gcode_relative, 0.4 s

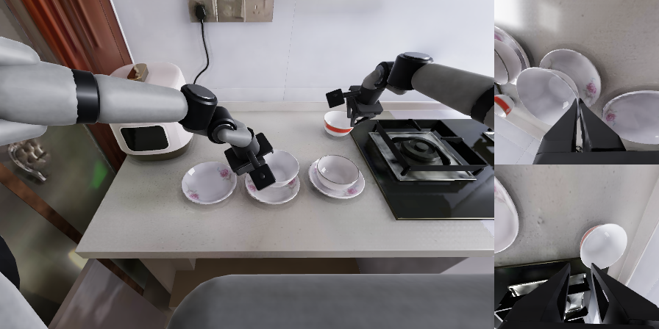R 649 -268 101, 24 1 -97, 97 3 25, 33. L 450 34 77, 11 -29 -95, -32 89 -31, 3. Base. Camera 64 62 499, 70 0 -71, 0 -100 0

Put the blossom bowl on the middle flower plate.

T1 G91 G1 X3.2 Y-1.1 Z-7.1 A0.0 B0.1 C-0.1 S34.8
T2 G91 G1 X-0.1 Y0.4 Z0.4 A0.1 B0.0 C0.0 S0.0
